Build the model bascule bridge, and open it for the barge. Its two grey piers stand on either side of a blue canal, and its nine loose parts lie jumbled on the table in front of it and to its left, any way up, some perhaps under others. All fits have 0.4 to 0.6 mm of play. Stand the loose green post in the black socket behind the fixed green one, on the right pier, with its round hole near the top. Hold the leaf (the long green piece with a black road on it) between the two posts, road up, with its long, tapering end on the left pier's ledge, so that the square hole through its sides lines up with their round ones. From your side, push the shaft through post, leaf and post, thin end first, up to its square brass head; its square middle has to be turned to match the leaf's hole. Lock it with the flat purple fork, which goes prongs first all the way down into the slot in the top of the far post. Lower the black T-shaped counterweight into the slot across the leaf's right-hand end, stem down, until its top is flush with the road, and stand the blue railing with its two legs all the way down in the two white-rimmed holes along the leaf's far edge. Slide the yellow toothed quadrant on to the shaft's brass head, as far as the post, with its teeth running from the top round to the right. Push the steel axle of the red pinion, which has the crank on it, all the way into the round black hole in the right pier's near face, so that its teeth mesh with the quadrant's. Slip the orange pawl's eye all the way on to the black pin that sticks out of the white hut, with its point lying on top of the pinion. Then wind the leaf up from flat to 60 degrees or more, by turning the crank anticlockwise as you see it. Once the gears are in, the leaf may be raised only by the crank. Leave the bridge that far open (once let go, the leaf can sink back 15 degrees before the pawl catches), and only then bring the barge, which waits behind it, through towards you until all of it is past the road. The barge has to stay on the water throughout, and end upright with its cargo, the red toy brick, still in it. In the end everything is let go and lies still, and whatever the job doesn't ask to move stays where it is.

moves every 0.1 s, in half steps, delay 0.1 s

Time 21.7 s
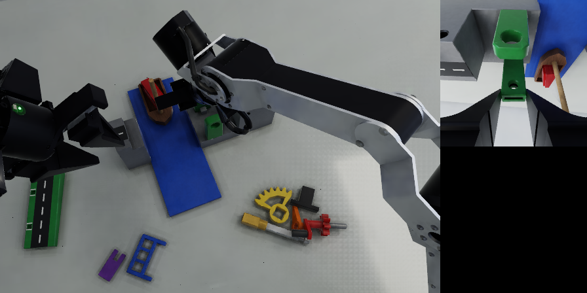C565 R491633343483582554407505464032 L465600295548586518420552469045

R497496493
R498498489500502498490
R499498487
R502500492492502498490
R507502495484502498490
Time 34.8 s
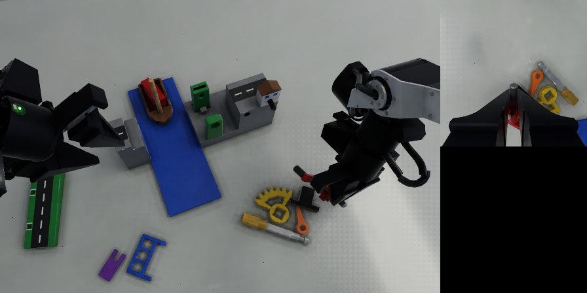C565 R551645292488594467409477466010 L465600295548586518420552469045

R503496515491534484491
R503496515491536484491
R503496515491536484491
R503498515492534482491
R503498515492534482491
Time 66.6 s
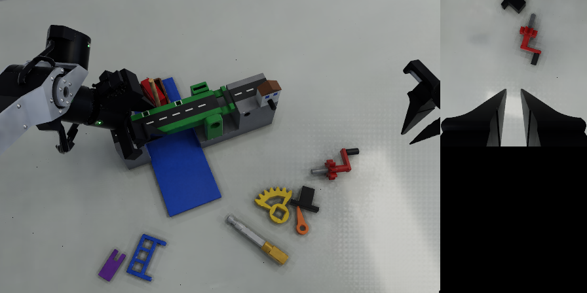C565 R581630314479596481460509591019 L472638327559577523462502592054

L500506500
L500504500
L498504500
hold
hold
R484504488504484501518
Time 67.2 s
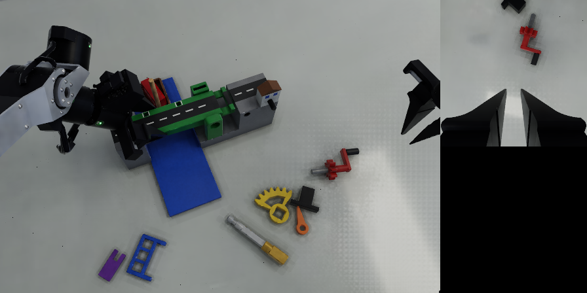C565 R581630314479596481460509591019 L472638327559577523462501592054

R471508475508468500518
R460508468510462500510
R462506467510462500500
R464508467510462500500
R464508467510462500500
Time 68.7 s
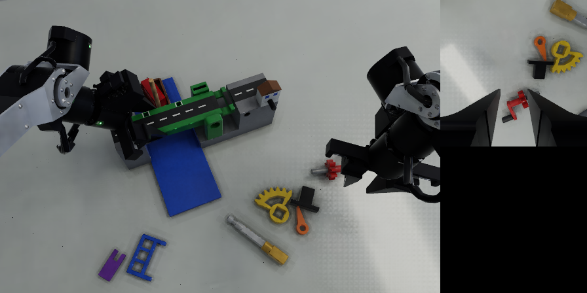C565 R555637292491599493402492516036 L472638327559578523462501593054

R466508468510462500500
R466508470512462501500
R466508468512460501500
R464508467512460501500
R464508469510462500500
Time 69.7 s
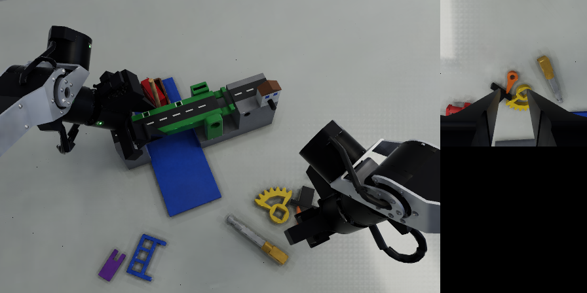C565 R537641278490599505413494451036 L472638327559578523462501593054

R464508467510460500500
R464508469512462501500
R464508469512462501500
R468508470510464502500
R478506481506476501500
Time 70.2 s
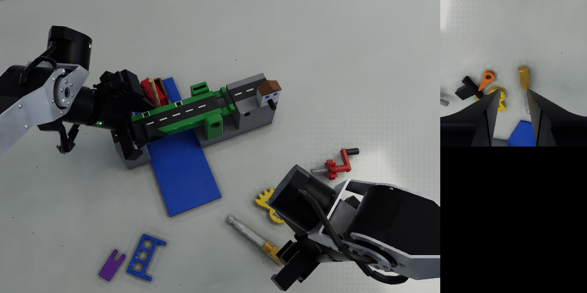C565 R530642271487599509430498428036 L472638327559578523462501593054

R488514491504486499500
R490520498502492498500
R493524496500494498500
R495522497500494498500
R497518497
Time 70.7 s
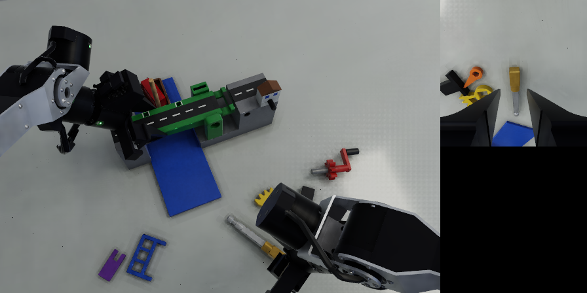C565 R527646270486598510436499423036 L472638327559578523462501593054

R497518497502496500500
R497518497502494500500
R497516497
R498510498
R500506498
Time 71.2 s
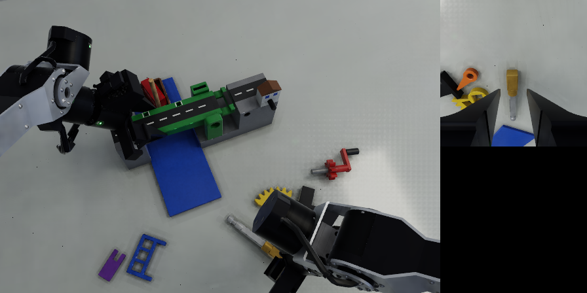C565 R526649269485598511438499422036 L472638327559578523462501593054

hold
hold
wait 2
R498516502
R497526503
R500530502
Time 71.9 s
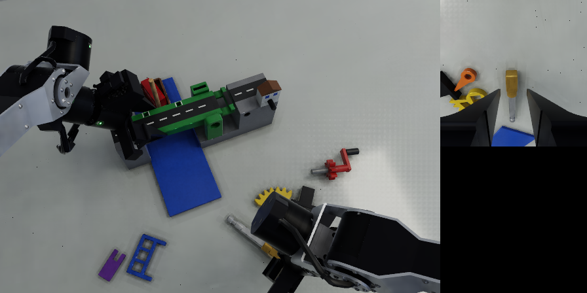C565 R525652270485598511438499421036 L472638327559578523462501593054

R502526502
R502518502
R502514502
R500514502
R500516502
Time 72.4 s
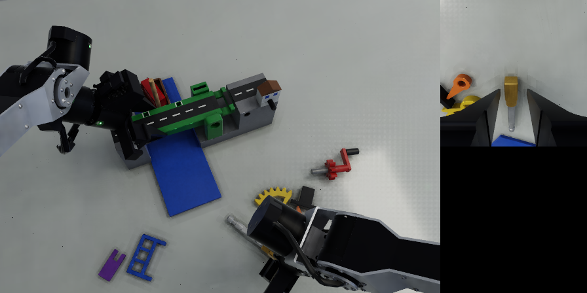C565 R525655270485598511439499421036 L472638327559578523462501593054

R502518502
R502514502
R502508502500502498463
R502504502500502498463
R502502502500500500477
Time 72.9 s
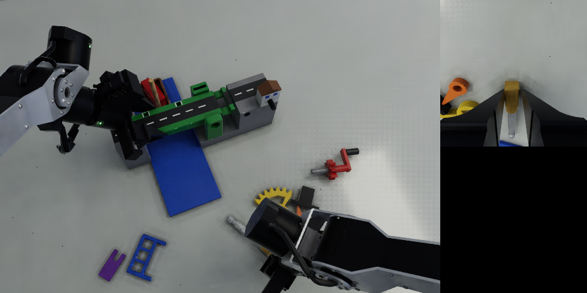C565 R525658270486598511439500421018 L472638327559578523462501593054

R500500502498500500482
R500500500498500500482
R502500500500502500482
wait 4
R500468502
R497436503500504500490
R481432522503514505490
R462442543508524510490
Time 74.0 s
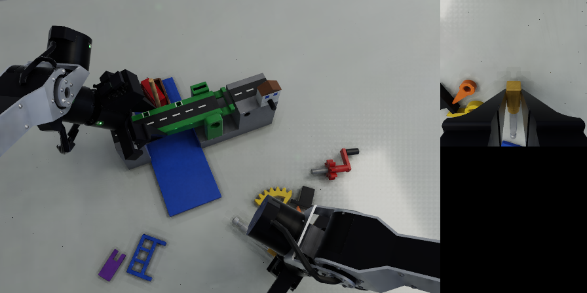C565 R526651271489599510435500424018 L472638327559578523462501593054

R459464554508532508490
R458476558509534506490
R458482558509536504490
R458482560509536506490
R460482557507532506490
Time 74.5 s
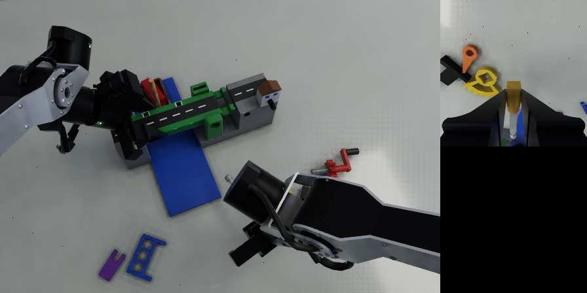C565 R517645284488597520415501448018 L472638327559578523462501593054

R466484550505528503490
R471486538505522503490
R483492523503510503490
R487494520
R489494522
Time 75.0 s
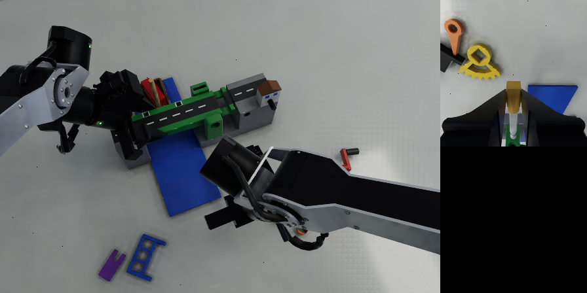C565 R512644292490597524407500462018 L472638327559578523462501593054

R486494524502502500490
R487494520
R488494516
R490494516
R490494516
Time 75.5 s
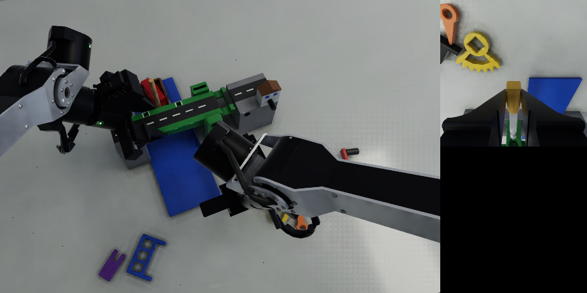C565 R510643296491596525407500463018 L472638327559578523462501593054

R490496516
R491496510
R493494505
R494494501
R496494501
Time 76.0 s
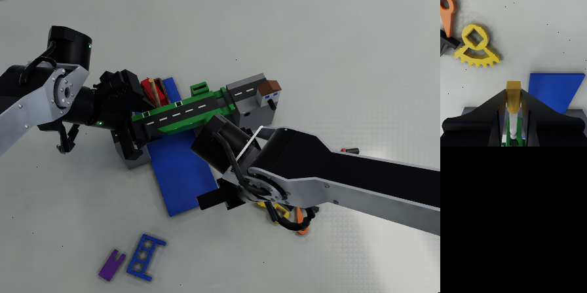C565 R510643298491596525407501464018 L472638327559578523462501593054

R496494501
R496494501
R496496501
hold
hold
hold
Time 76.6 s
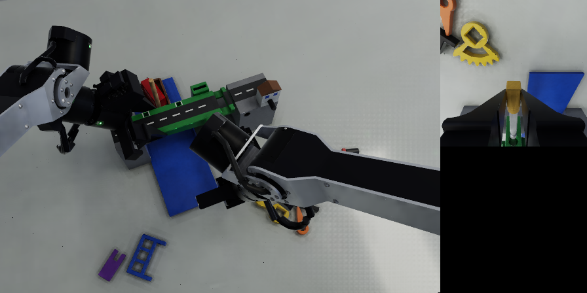C565 R509643298491596525407501463018 L472638327559578523462501593054

hold
R496502507
R495504515
R492502519
R493504521
R493500521
R496498520
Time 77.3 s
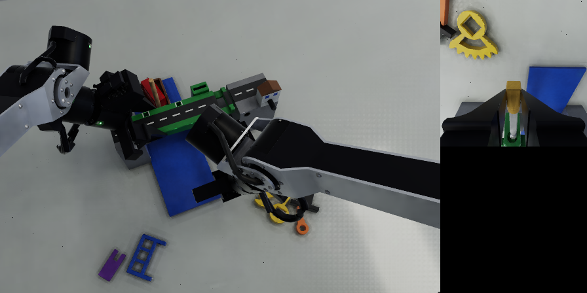C565 R507643302491596526407501463018 L472638327559578523462501593054

R497498514
R497498512
R495498511
R495500515502502502490
R495502513
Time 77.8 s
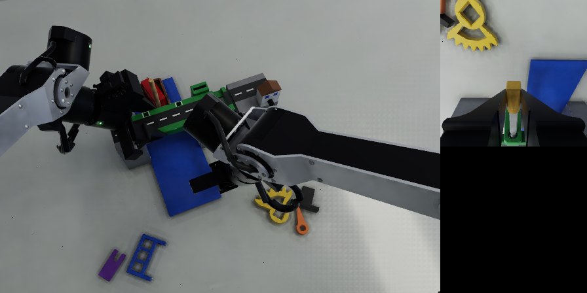C565 R507642304491596526407501463018 L472638327559578523462501593054

R498504510
R496500507
R497498505498500502490
R497492505490500498490
R497486503485500495490
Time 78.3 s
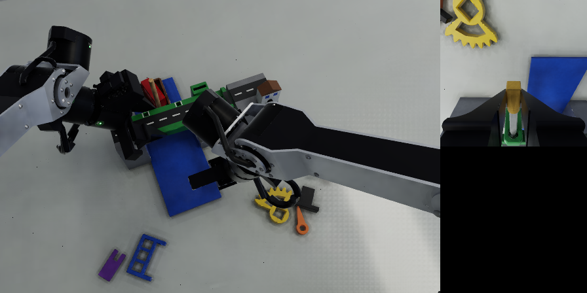C565 R506642305491597523407501463018 L472638327559578523462501592054

R494486509488500497490
R493490515492500498490
R495494511
R497498505
hold
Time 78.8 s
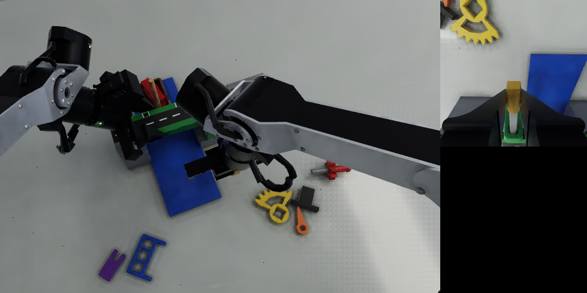C565 R506640307494598517407501463018 L472638327559578523462502592054

hold
R494498509497502503490
R489494520
R491496523501500504490
R494498517
R494502509503502503490
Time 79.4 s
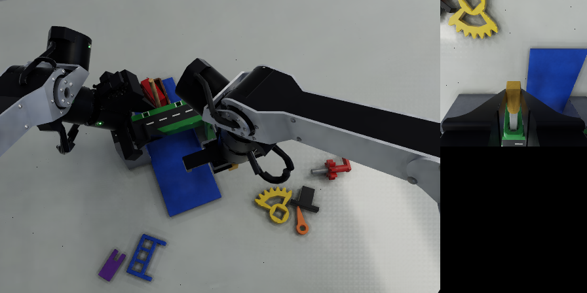C565 R505640309493599516407499463018 L472638327559577523462502592054

R489502504505502503490
R493502505502502502490
R498500508498500500490
R497496514496500499490
R491492521494500499490
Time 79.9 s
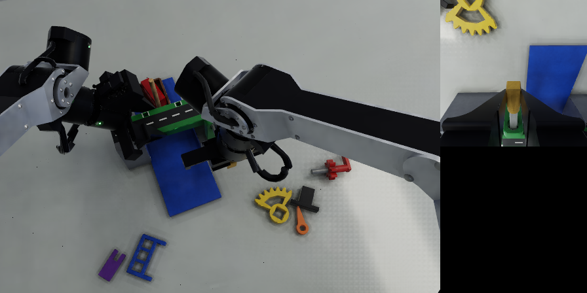C565 R504640310493599515407499463018 L472638327559578523462502592054

R494494519497498505490
R496496520501498515490 L504500499
R490498518508504512490 L504500499
R488496506507506504490
R494498507512502494490
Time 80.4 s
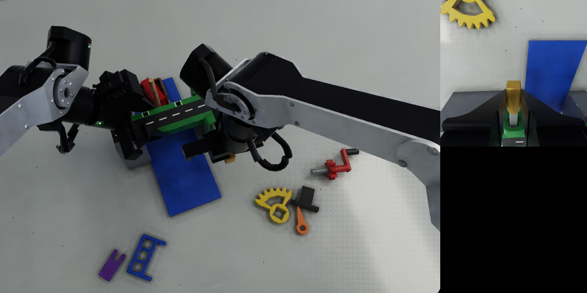C565 R503640313490599513407495464018 L472638327559577523462501592054

R498498508514496491490
R492500506512500492490
R488500506511504496490
R492498506502502502490
R496494509492498508490
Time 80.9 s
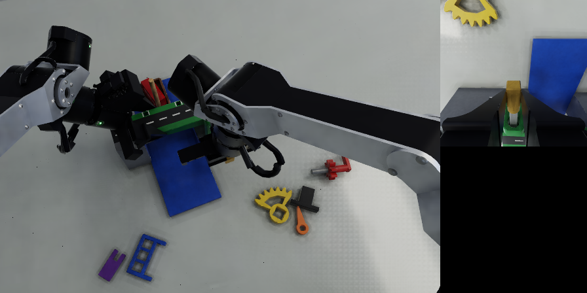C565 R503641313496598519407503464018 L472638327558578523462500593054

R496494509494498509490
R496496507
R497498503
R497498503
R497498503
R497498503
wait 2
R493496515 L498498500
R488494526
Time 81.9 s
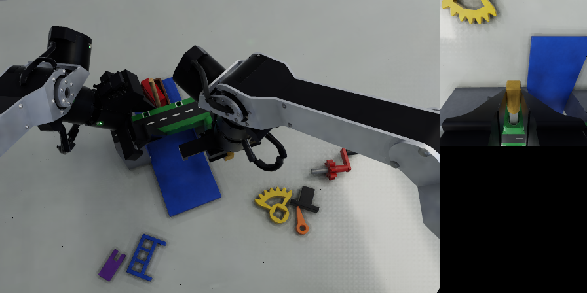C565 R503640315492598516407499463018 L472638327559577523462501593054

R488494528 L500496500
R494498519 L502500500
R498500510
R495500505 L498504500
R491500502 L492504500
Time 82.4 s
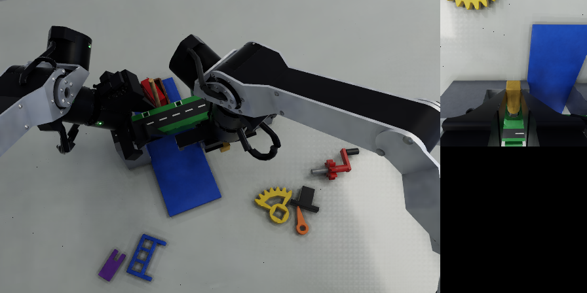C565 R501640319492598516407499463018 L472638327559578523462501593054

R495500503 L498504500
R503502507 L504504501
R501502504502502500490 L500506500
R494502501 L494506501
R496502501 L496500499
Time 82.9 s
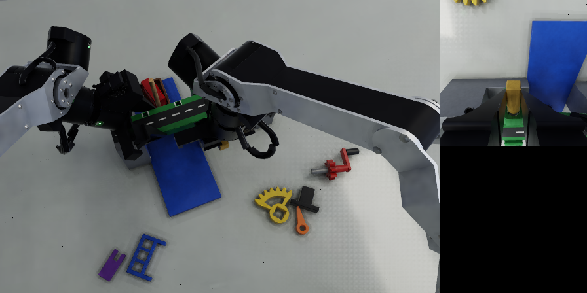C565 R501641319491598517407498464018 L472639327559577523462501593054

R501498504498500500490 L500496500
R501498504
hold
hold
hold
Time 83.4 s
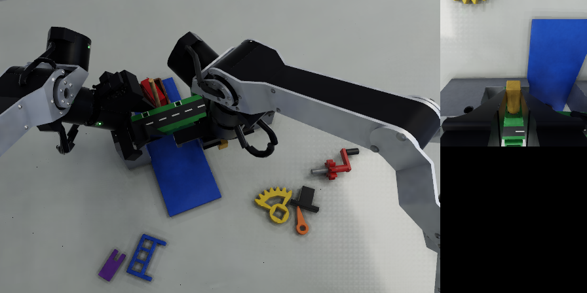C565 R501640320492598517407498464018 L472639327559577523462501593054

hold
R500496502497500497490
R499492506495500497490 L498498500
R498494508 L500500500
R500498510502498502490
R494500509505500503490 L498502500
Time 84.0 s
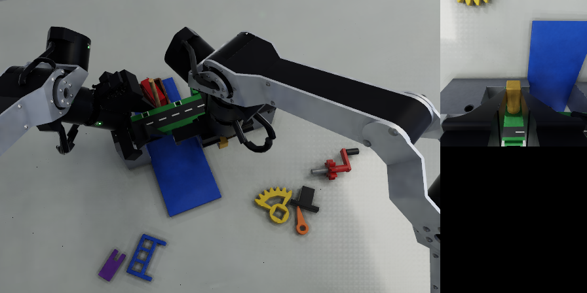C565 R501640320494599514407499462018 L472638327559577523462502592054

R488500506507504504490 L496502499
R492500508507502504490 L500502500
R502500511507498504490
R498500508507500504490 L498502502
R489502502507504504490 L496502501
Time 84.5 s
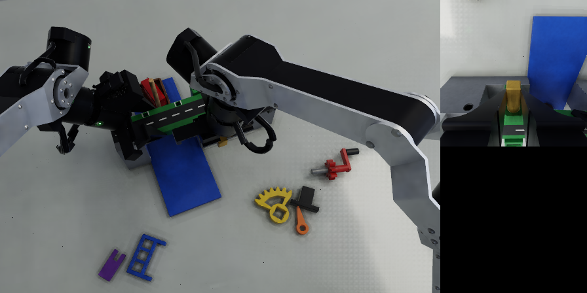C565 R500640321492598517407499463018 L472638327559577523462501593054

R493500505502502500490 L498500502
R500498510496500499490
R498498510
R497500503
R500500502
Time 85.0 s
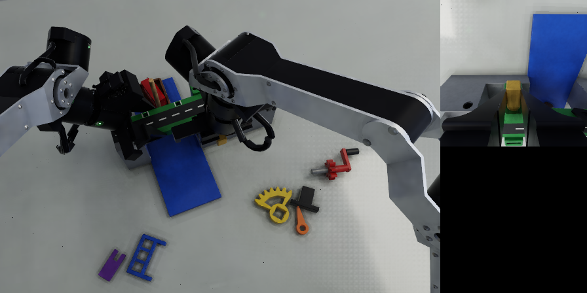C565 R500640321493598516407499463018 L472638327559577523462501592054

hold
hold
R495502505498500498490 L500500500500500500518
R492504508499500496490 L500500500500500500518
R496504509 L500500500500500500515
R502506511498500498490
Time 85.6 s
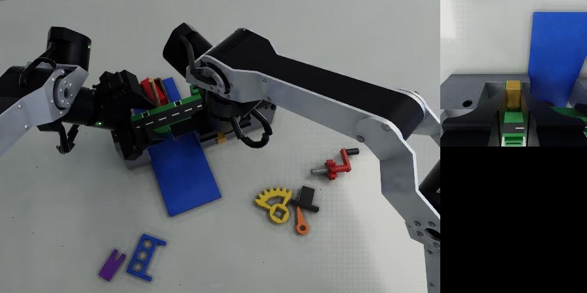C565 R500640322494599515407500463018 L472638327559577523462501593071

R494504507
R490504506504500501490
R492502506
R494500509
R496500509
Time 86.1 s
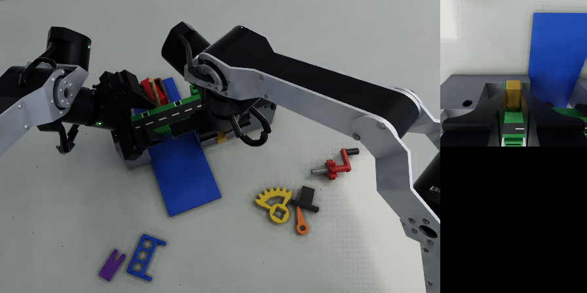C565 R500640322495599514407500463018 L472638327559577523462501593071

R494500509
R492500506
R492500506
R494500507
R494500509
R494500509
R494500507
R494500507
R492500506
R494500507
R494500507
R494500509
R494500507503500503518
R494500507503500503518
R498500502502500500515
R507504495
R509504496
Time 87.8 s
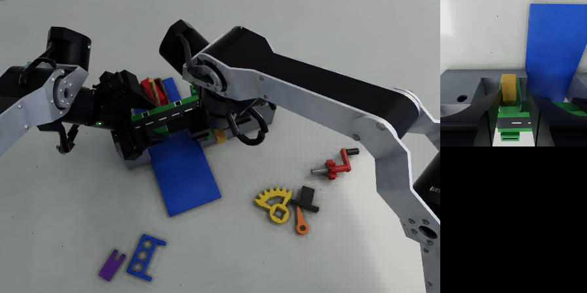C565 R498640324492598517407499463035 L472638327559577523462501593071

R507502495
R505502495
R507466489 L477470491
R508428483 L455442482
R505426479511500507471 L470434497509500506460
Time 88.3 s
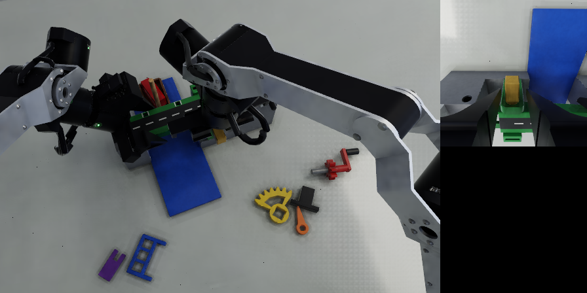C565 R500633323494598517407501464029 L468634324558578522463502593064

R503440478522500511471 L494444517515502514460
R510470463528500512484 L532464524518508519460
R511486459534500514500 L553474526517508522469
R516512456534498514500 L559478528519508523482
R515528454534498514500 L561478528520508521495
